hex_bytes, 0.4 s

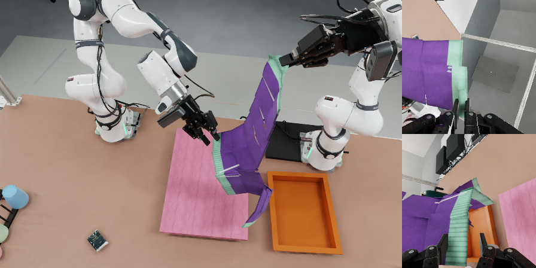R 38 884 596, 61 60 -52, -63 77 14, 49. L 180 444 499, -90 41 -12, -36 -88 -32, 11. Camera 1334, 0 82 57, 100 0 0

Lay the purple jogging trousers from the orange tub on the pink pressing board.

800800800809803804FFD800800800800800800FFB
